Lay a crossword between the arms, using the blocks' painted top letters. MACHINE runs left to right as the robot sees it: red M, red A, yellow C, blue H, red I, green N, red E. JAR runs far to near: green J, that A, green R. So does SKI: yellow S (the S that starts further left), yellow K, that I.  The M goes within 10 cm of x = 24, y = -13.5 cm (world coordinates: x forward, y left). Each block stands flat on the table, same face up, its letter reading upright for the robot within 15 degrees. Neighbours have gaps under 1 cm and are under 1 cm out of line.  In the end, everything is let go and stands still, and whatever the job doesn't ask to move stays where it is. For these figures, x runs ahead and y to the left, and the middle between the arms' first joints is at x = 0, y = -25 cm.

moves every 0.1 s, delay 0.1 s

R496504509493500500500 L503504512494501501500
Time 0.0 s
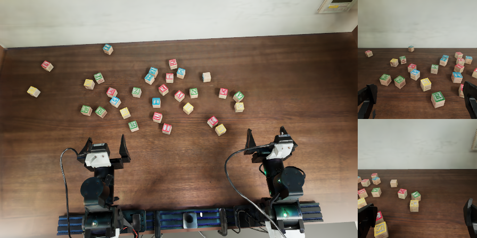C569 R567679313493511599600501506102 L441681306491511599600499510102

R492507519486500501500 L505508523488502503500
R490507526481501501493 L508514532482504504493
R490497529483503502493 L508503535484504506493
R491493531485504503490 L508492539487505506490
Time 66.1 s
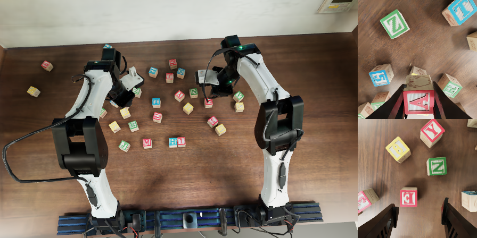C569 R527704360462592500491496600054 L451706344508599507574498433030

R494481510506498496500 L526483475505517499490
R494485511506497496500 L527484474505517498490
R495491510504498496500 L528484474504517498490
R495494510503498496500 L528485474504517498490
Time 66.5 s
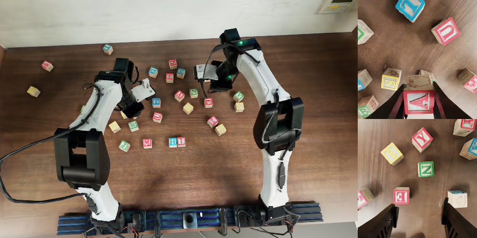C569 R526700362462593503490493599054 L459705335509599505563498423030

R495495510504498496505 L528487474504517497490
R494494510504497496505 L528488473504517497490
R494494510504497496500 L528488474504517497490
R494494511504497496500 L528489474504517497490
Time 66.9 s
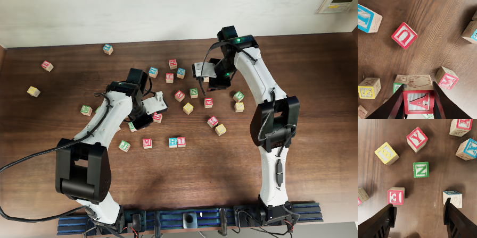C569 R525700365464593504489492599059 L470705324510599503547498412030

R495495510504497496500 L528490474504516496490
R495495510504497496500 L528491473504516496490
R495495509504497496500 L526491475504516496490
R495495508504498496500 L524491478504516496490
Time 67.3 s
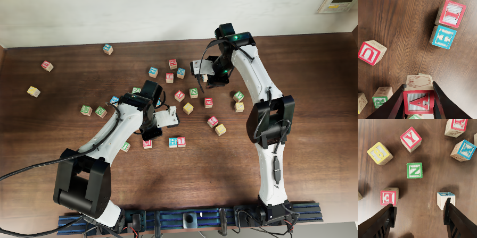C569 R524700368466594505487490599059 L479706314512599502531498405030

R491504503502497496500 L512497488503514497490
R488511499500497496500 L502501495502513497490
R487516497499497496500 L495504500501511498490
R490513497499498496500 L496502501501509498490
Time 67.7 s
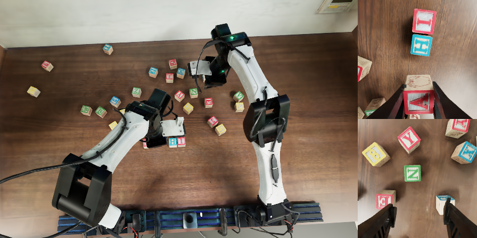C569 R521704368468595502485492599059 L482708310513599501518499402030

R492510498500499496500 L495503502501508498490
R493508499501499497500 L494504502500506499490
R494509498500499497500 L494504502499505499490
R494511496498500496500 L495504502499504499490
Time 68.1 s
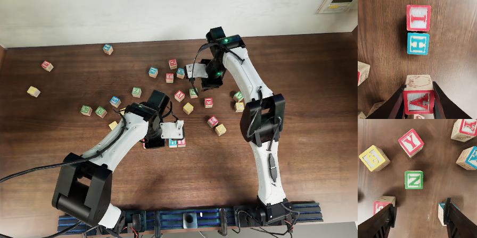C569 R519706368468595502483492598059 L481709310513599501512499401030

R494511496498500496500 L495504502499504499490
R494511497499500496500 L495504502499503499490
R494507497500500497500 L495504502499503498490
R496504498 L495503502
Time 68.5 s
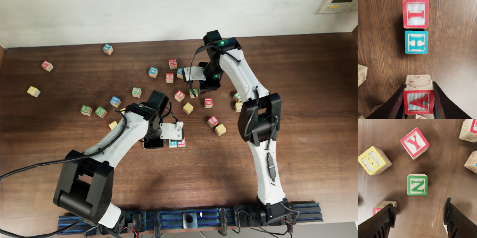C569 R518710367469595499482495598059 L480711310512599500509498400030

R497503498 L496501502
R498501499 L497499502
R498500499 L498499502
R498500499 L498499502
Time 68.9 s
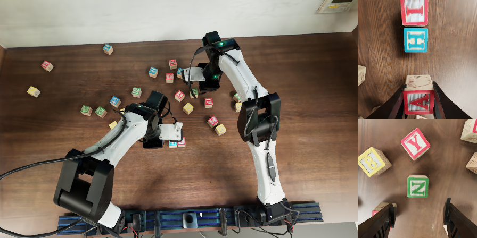C569 R518711366469595499482495598059 L480712310512599499507498400030

R498500499 L498499502
R498500499 L499499501
hold
hold
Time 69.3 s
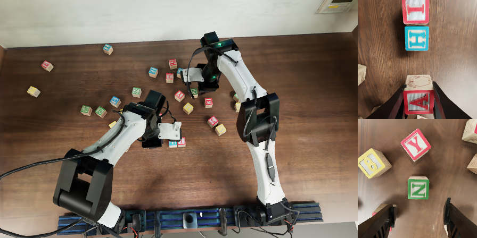C569 R517711366471596499482495598059 L479712311514599499507498400030

hold
R500498501
R500498500
R500498501
R500498500
R497504500498501500500 L498505501
R495510499497501499500 L497511502
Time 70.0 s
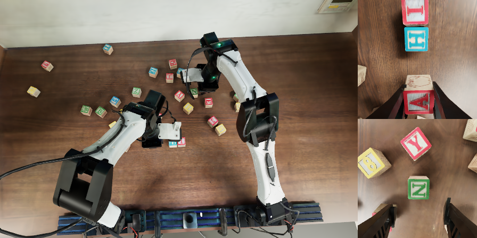C569 R517712366472596499482495598059 L479712311514599499507498400030

R493516499497501499500 L496517501
R493518499497501499500 L496518498
R494517499 L497516497
R496514501 L498513498
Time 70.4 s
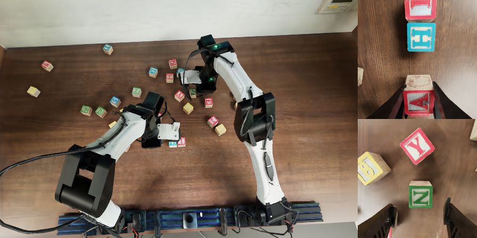C569 R516715365473596497483498599059 L478716312514599499508498400030

R498511501 L498508498
R498513499 L498507498
R498516498497500499500 L499508499
R497518497496500499500 L499510499
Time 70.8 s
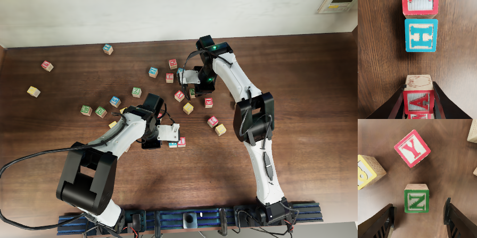C569 R515716366472596498484497599059 L478719312514599499507498400030

R497519498497500499500 L498511498
R497512500 L498508498
R498506501 L498505498
R499505501 L499502499
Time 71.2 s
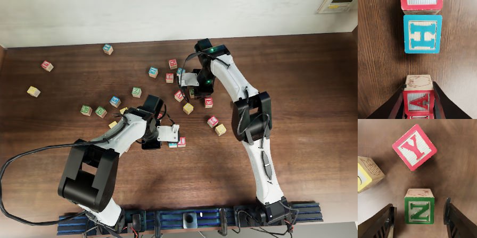C569 R514720365473596496484500599059 L477721312514599499507498400030

R499505501 L499502499
R499505501 L500502499
R499505500 L500502499
R499504500 L500502499
R499503501
hold
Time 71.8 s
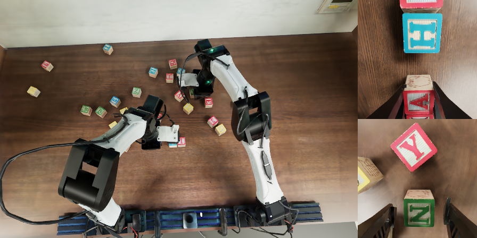C569 R514721365473596496484500599059 L477722311514599499507498400030

hold
R499497502
R499496502
R499496502
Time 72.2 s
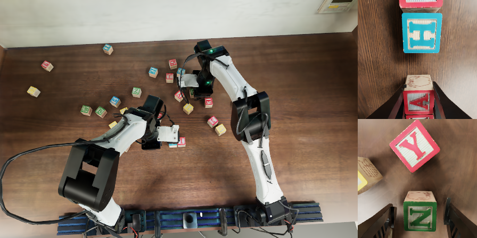C569 R514722365473596495484501599059 L477722311514599499507498400030

R499497501
R500498501
hold
hold
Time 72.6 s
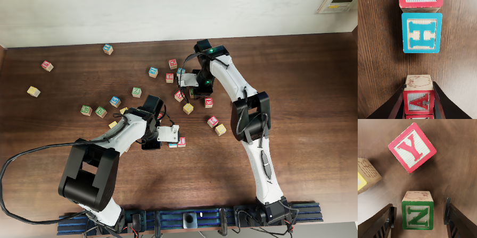C569 R514722366473596496484500599059 L477722311514599499507498400030

R500499499500500500460 L500500500500500501520
R500499499500500500460 L500500500500500501520
R500499499500500500476 L500500500500500501514
R500500499499500500485
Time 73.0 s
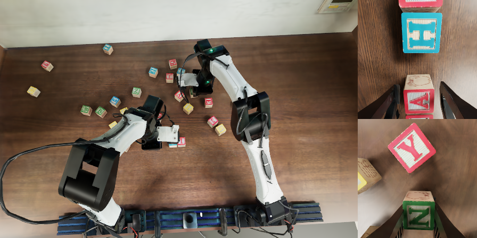C569 R514722366473596496484500599029 L477722311514599498507497400049

R500500499499500499485
R500500500500500500485
R498485504503500501490 L501488505502500500500
R498470507506501502490 L503476509504500499500
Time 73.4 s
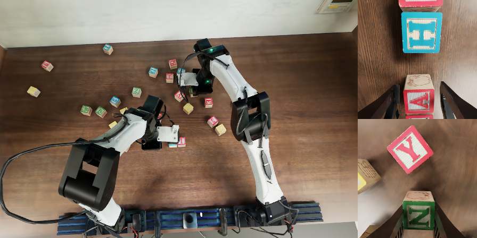C569 R513721366473596496484499599029 L477722311514599498507497400049

R497456508508501503490 L504462511505500498500
R497444507509501504490 L505449515507499498500
R498439498509501504490 L499446518508497498500
R497439489508501504490 L493451520508494499500
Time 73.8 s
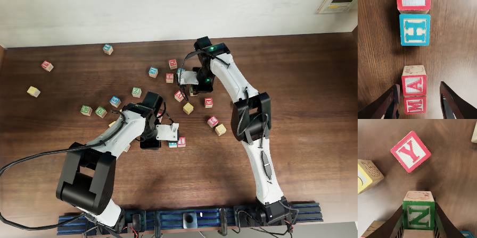C569 R513715367472596499485497599029 L477713311513599496507495400049

R499451473505501502490 L483461520506492501500
R498466465503501502490 L474467522506489502500
R499478460501502501490 L468473523506489502500
R501482459 L466477523506489502500
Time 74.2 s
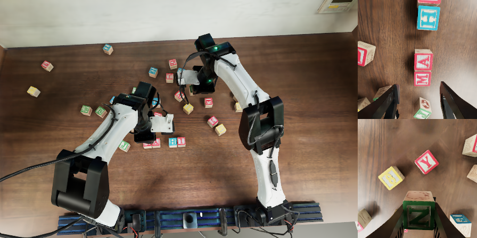C569 R512705356471596501485494599029 L470705315511599497516496401049

R502483460501503501490 L465481522505490502506
R502483461501503501490 L465483522505491503506
R502484461502503501490 L464487521504492503505
R502487461502503501490 L464492520503492504500
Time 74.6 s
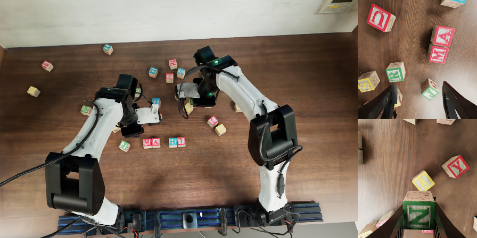C569 R513703343471596501487495599029 L458702320508600501529498404056

R502489460 L463495519502492504500
R502491460501503500490 L463496519502492504500
R502494460 L462496519503492504500
R502495461501503501490 L462497519503492504500
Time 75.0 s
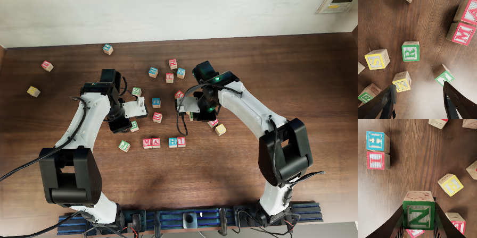C569 R512703330471596500488496599029 L446703324505600501539499408056

R503496464501503501490 L465497518502492504500
R503496468501503501490 L468497517502491504500
R503495480501503501490 L479495513503494503500
R501502486500503500490 L488501508502495502500
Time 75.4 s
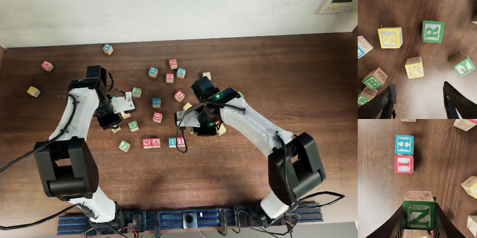C569 R512704320471596500489497599029 L438704327502600501546500411056

R500507491 L494505505501494501500
R499510489499502499490 L496509504500493501500
R500508491 L496510501499494500500
R501507493 L497510499498494500500
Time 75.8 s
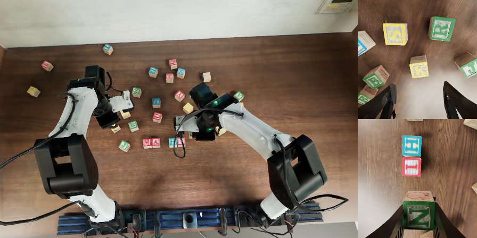C569 R511706316472596499491498600029 L436707329501600501550500413056

R502508493499501499490 L497510497498495500500
R502509492 L497510497498495500500
R501509493 L497509497499495500500
R501510493499501498490 L497509497499495500500
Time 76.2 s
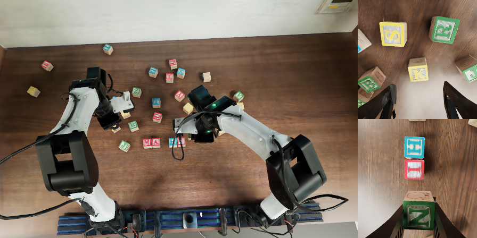C569 R511708315472596499491498600029 L436709328501600499553499415056

R502511493 L497509497498496500500
R502509494 L497507498498496500500
R504508495 L497504498499497500500
R504507496 L497502499
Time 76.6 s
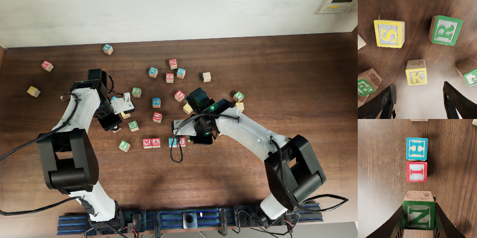C569 R510709315472596499492498600029 L436711328501600498554497416056

R504506496 L497501499
R504506496 L496501499
R504506496 L497501499
R503504497 L497500500
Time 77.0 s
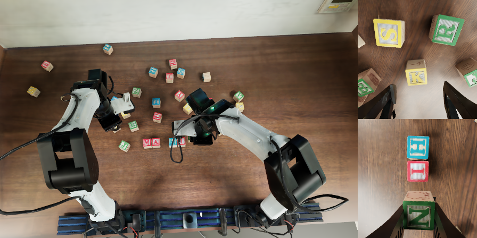C569 R511710314473596499492499600029 L436712327501600498555497417056

R501502499
hold
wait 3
R500502500 L501503501
R499504500 L501506502
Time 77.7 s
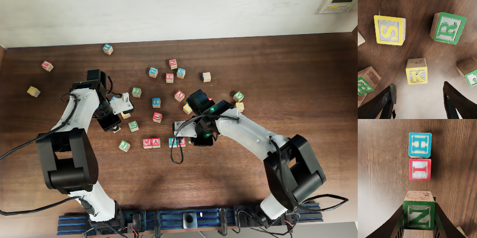C569 R511711314474596499492499600029 L436712327501600498556497417056

R499505500 L502509501
R499504500 L503511499
R499504499 L503512498
R499504500 L503511498498500500500
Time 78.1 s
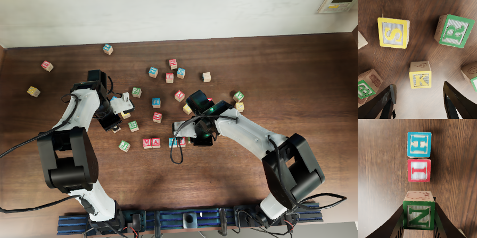C569 R511712314473596499492499600029 L435714329501600499556499417056

R499504500 L504510498
R500503499 L504508498
L503505498
L503504498
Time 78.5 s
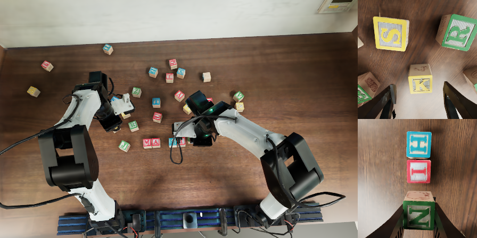C569 R511713314474596498492499600029 L435716328501600499557498418056

L503503499
L503503499
L503503499
L503502499
L502501499
hold
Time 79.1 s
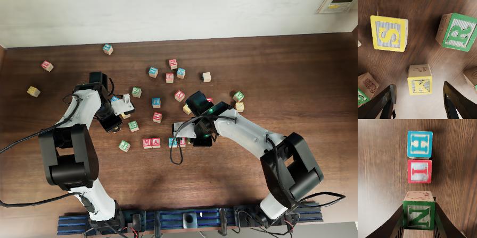C569 R511713314474596498492499600029 L435716328501600498557498418056

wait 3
R499505500 L501504499
R499509500 L500507499
R499513498 L500509499
R500514498 L500509500
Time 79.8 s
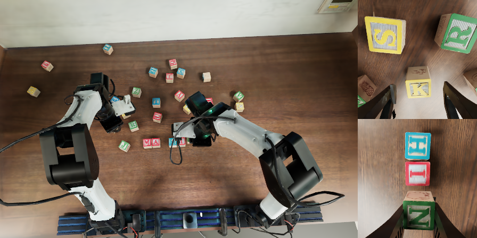C569 R510715314473596499492499600029 L436718328501600498557497418056

R500512498 L500507500
R500509499 L500505500
R499508499 L500505501
R499508500 L500505502
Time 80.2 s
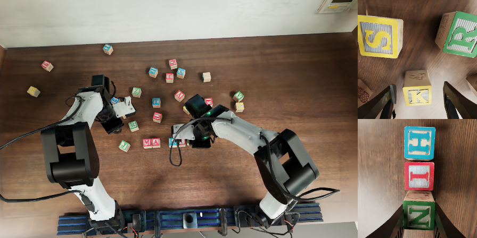C569 R510719314473596499492499600029 L436721328501600497557497418056

R499509499 L500506502
R500507499 L500505501
R500505499 L500502500
R500502500
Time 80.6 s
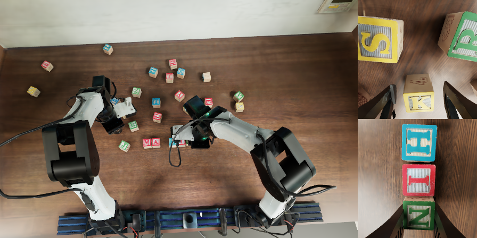C569 R509721314473596499492499600029 L436722328501600497557497418056

hold
hold
hold
R500501499499500500521 L500499502501500501460
R500500500499500500521 L500500501501500501460
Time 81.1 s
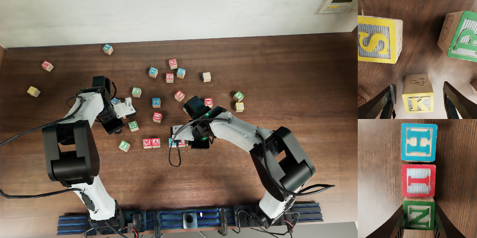C569 R509721314474596499492499600032 L436722328501600497557497418046

R500500500499500500515 L500499501501500500479
L500499500500500500484
L500499500500500500484
L500499500501500500484
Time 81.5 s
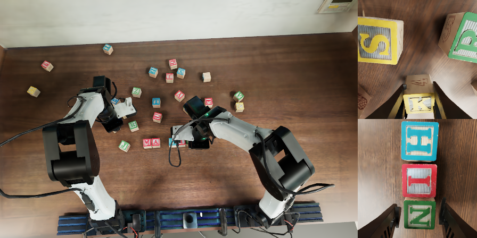C569 R509721314474596498492500600049 L436722328501600497557498418030

R496486505502500502500 L499487507503500500490
R493473510504500503500 L498475513506500500490
R491459511504500504500 L498460513506500500490
R491447512505500504500 L498447515507500501490
R497445515505507503500 L504442517509495500490
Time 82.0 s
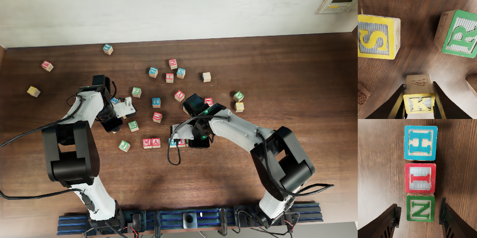C569 R510716313476597495492503600049 L436717327501600495557496418030

R503447519504514502500 L510446516509490500490
R514457524502520500500 L522456512507486500490
R523465528501524499500 L530463510506484499490
R531472533502527498500 L535470508506482499490
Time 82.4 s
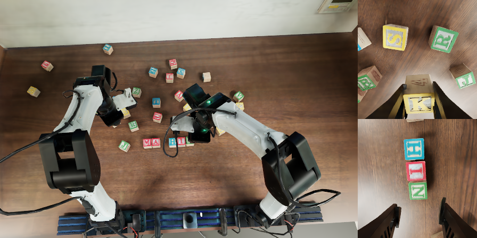C569 R512705317478597495507506600049 L442707329501600497564498423030

R534476533502527497500 L536473508507480499490
R535480532501526496500 L537476507506479499490
R535483532501526496500 L538477507506478498490
R535488532501527496506 L538478507506478498490
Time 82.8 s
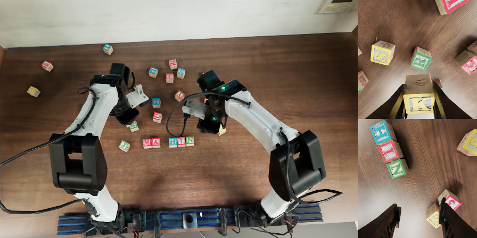C569 R522701324481598498530507595049 L453705328501600498574498433030

R536493530499527495506 L539479506506478498490
R538496529499527494500 L539481506506478498490
R538496530500527494500 L539483506505478498490
R539496529500527494500 L539485505505478498490
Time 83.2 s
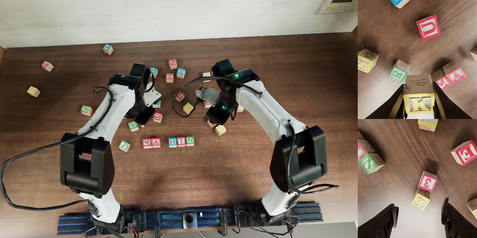C569 R534700333486599500558508581055 L468703327501600500586499449030

R539497529500527494500 L539488506504478497490
R539498529501527494505 L539492505503478498490
R539499528501527494505 L539495505502478498490
R540499527501527494500 L539498503501478498490
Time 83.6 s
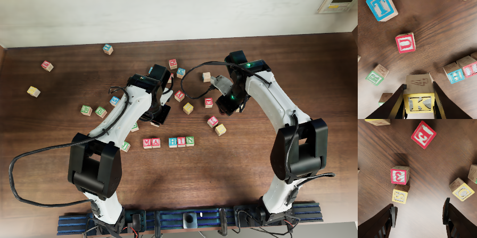C569 R545701341491600501578506563059 L481701327502600503594499465030

R541500528501527494500 L539499503501478498490
R538499526502528494500 L536498504501478498490
R535499523502528494500 L534497505501478498490
R525506514501526495500 L524504503500480499490
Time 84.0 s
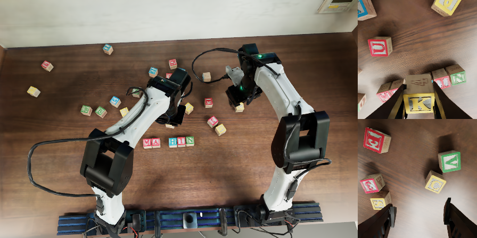C569 R554702347496600502590503543059 L492703326503600503598498481030

R516511508500522496500 L516509500499482499490
R510514503498519497500 L509512499498485500490
R508512503499515498500 L506510499499489500490
R508511502500513498500 L505511497498492501490
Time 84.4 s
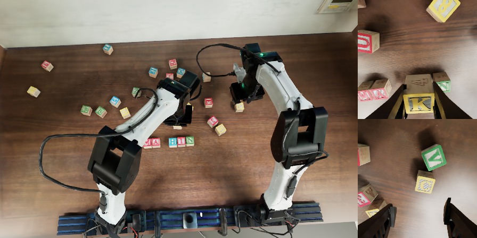C569 R558706348499600499598501522059 L497706326502600502600498498030

R508510502500510498500 L504511496498493501490
R508511499499509498500 L503512497498494501490
R508513498498508498500 L502512496498495501490
R508513498498508498500 L502512497498496501490
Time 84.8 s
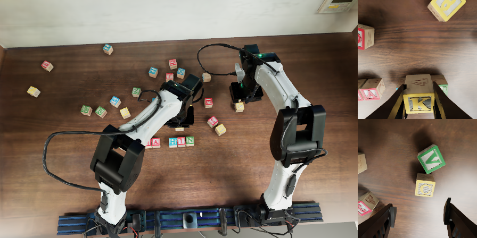C569 R558707349499600500599501515059 L498708325502600501600498503030

R508513499498508498500 L503511496498496501490
R508510499499506498500 L503509497498497501490
R508508499500505498500 L502507498498498501490
R508505499500503498500 L501505499
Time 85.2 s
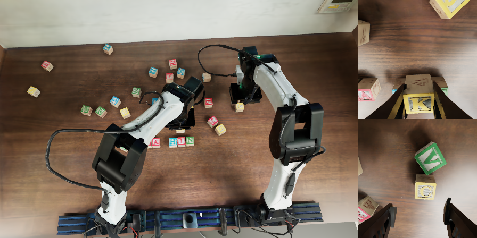C569 R558710348499600498600501509059 L499711323501600500600499507030

R508504499500502498500 L500503500
R508503500 L500502500
R508503500 L500502500
R507502500 L501502500
